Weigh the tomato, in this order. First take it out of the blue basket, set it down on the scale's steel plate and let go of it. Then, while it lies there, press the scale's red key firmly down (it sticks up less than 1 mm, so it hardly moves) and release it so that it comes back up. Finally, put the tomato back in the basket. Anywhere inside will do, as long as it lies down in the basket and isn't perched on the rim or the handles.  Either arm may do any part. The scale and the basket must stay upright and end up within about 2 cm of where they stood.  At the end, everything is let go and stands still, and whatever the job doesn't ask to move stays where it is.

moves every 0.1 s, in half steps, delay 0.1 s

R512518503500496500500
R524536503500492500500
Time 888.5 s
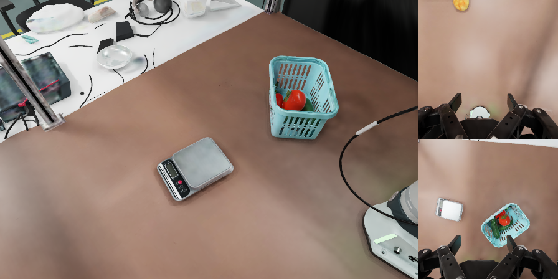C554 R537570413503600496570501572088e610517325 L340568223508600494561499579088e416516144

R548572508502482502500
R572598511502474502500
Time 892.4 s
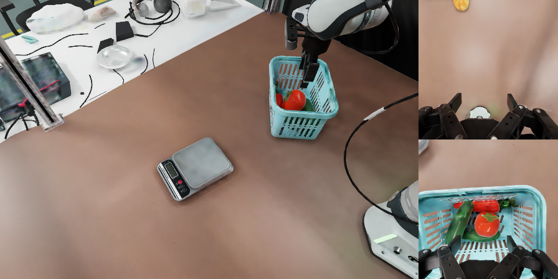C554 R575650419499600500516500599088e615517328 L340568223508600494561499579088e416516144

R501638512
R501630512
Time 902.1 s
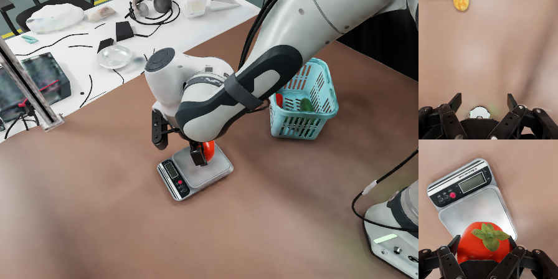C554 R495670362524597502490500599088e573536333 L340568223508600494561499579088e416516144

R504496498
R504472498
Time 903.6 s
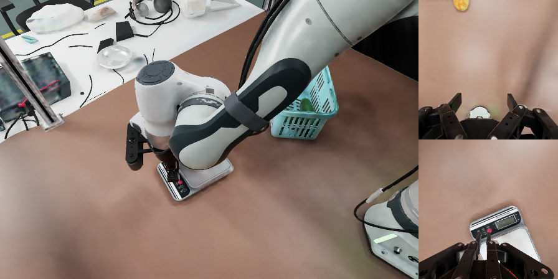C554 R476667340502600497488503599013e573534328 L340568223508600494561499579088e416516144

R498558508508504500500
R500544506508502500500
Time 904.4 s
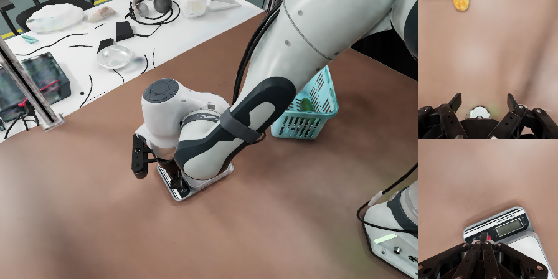C554 R477678341501600497488503599000e569539331 L340568223508600494561499579088e416516144

R502510504506502498500
R500508504
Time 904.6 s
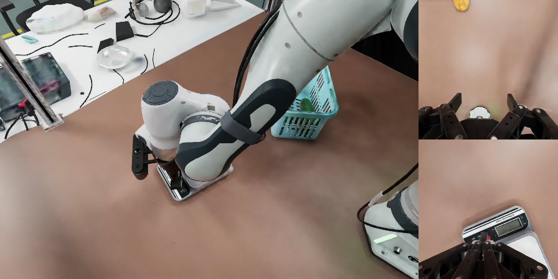C554 R477679341502600499489501599000e568539330 L340568223508600494561499579088e416516144

R500504502
hold
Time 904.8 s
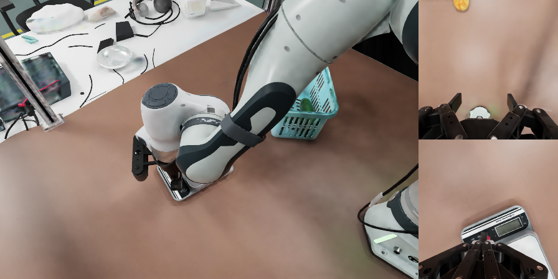C554 R477679341502600500489500599000e568539330 L340568223508600494561499579088e416516144

hold
hold
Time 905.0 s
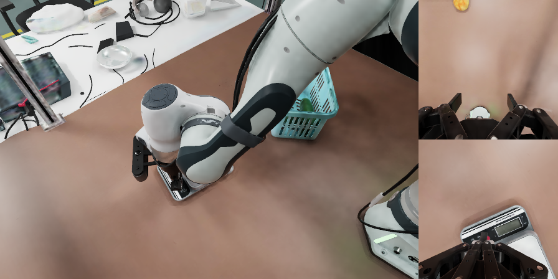C554 R477679341502600501489500599000e568539330 L340568223508600494561499579088e416516144

R498504502
R498508502
R498516500
R498522500
R498528500
R498534500
R498532500
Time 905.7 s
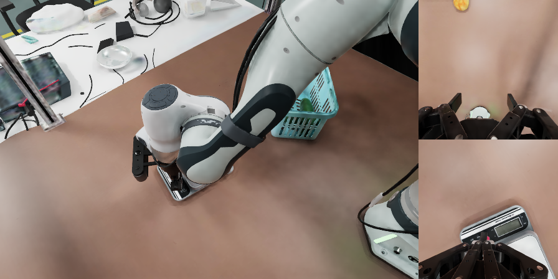C554 R477680341502600501489499599000e568540330 L340568223508600494561499579088e416516144

R498532500
R498532500
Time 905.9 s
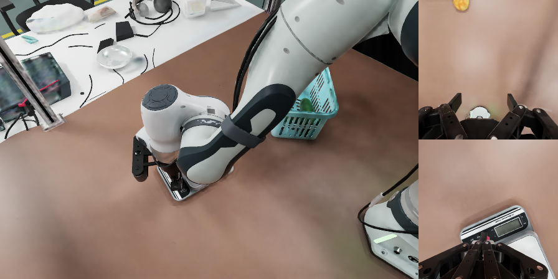C554 R477680341502600501489499599000e568540330 L340568223508600494561499579088e416516144

R498532500
R498532500
R498532500
R498532500
R498532500
R498510500
R498488500
R498446500
R498402500
R508354500498500500540
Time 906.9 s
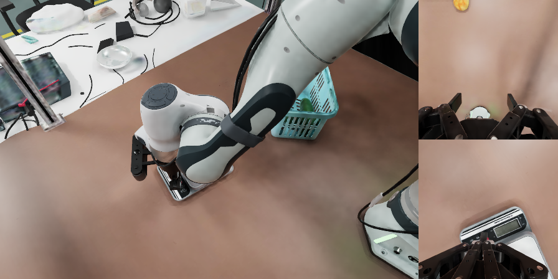C554 R476678342501600502489499599000e568539329 L340568223508600494561499579088e416516144

R518322499496500500540
R553336526494500500540
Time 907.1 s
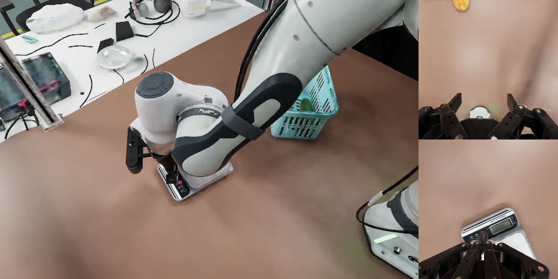C554 R474669343500600503490497599008e572536328 L340568223508600494561499579088e416516144

R587366558492498498540
R613422579492496498540
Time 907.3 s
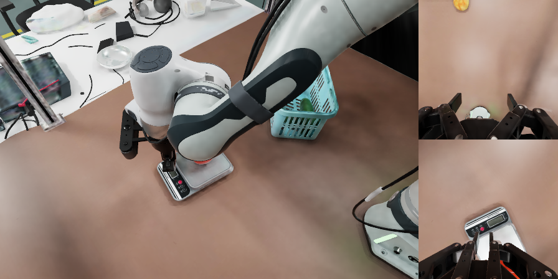C554 R475656346499600504491496600027e578530326 L340568223508600494561499579088e416516144

R626466586492496498540
R611490565492494498540
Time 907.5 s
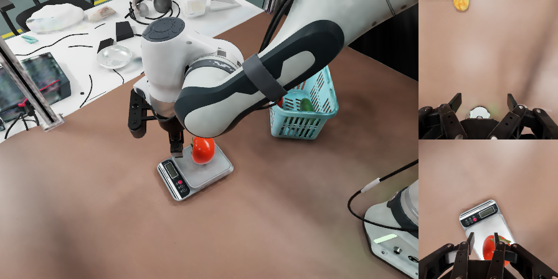C554 R481649354499600504492496600046e584527326 L340568223508600494561499579088e416516144

R590498542492494498537
R557496513492494500528
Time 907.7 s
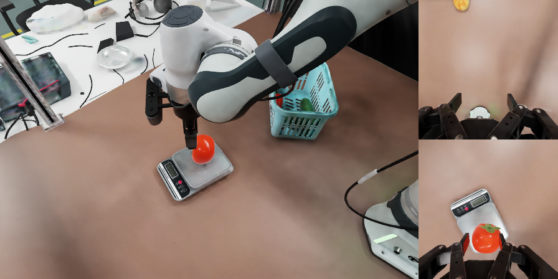C554 R489649361501600503492497600065e588525327 L340568223508600494561499579088e416516144

R534494494494494502518
R521492483494494504508
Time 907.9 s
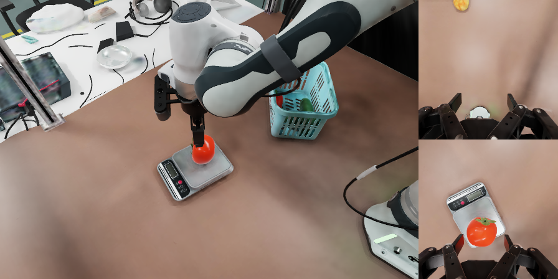C554 R492650364502600503492497600084e589524327 L340568223508600494561499579088e416516144

R517492483494494504500
R515492483494496504500
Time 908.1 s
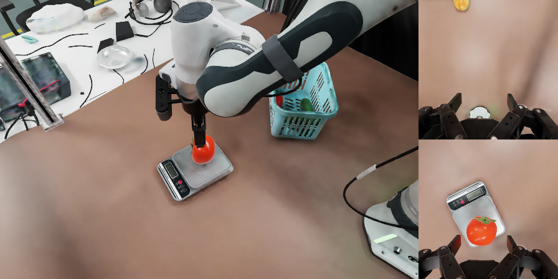C554 R492650364502600503492497600088e589524327 L340568223508600494561499579088e416516144

R515492483494496504500
R513492487496496502500
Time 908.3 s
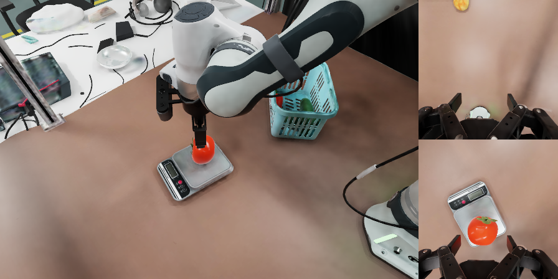C554 R493650363501600502491498600088e590524326 L340568223508600494561499579088e416516144

R510494492
R506496496
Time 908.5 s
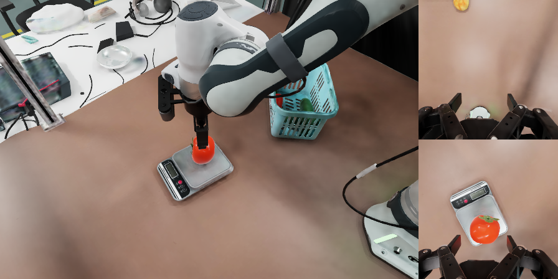C554 R494649362501600501490499600088e591523326 L340568223508600494561499579088e416516144

hold
hold
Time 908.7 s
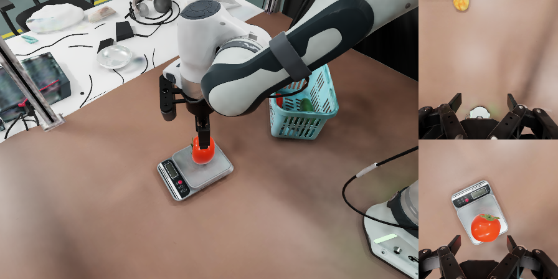C554 R495648361500600501490499599088e592522325 L340568223508600494561499579088e416516144

R496504500
R496504500
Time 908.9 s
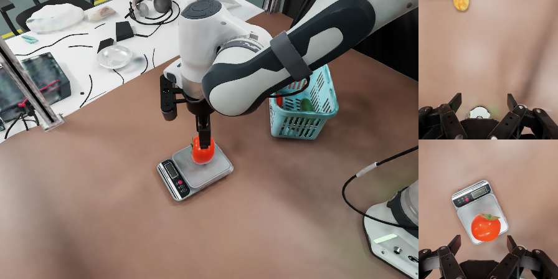C554 R495648361500600500489500599088e592522325 L340568223508600494561499579088e416516144

R496502502
R496502502
R496502502
R496502502
R496502502
R496502502
R496502502
R496502502
R496502502
R496502502
R496500502
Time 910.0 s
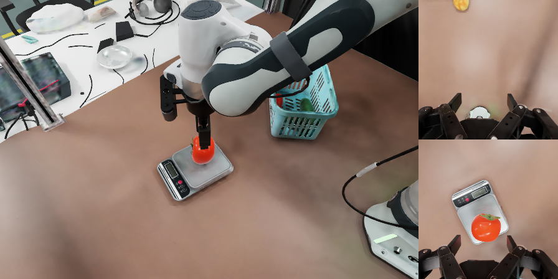C554 R495649361500600500489500599088e592522325 L340568223508600494561499579088e416516144

hold
hold
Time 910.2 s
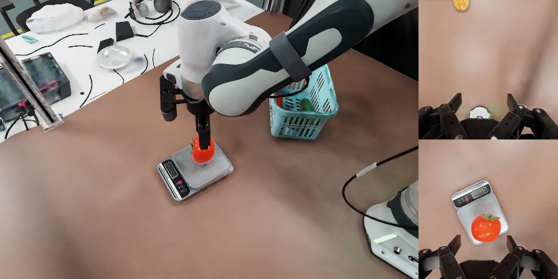C554 R495649361500600500489500599088e592523325 L340568223508600494561499579088e416516144

hold
hold
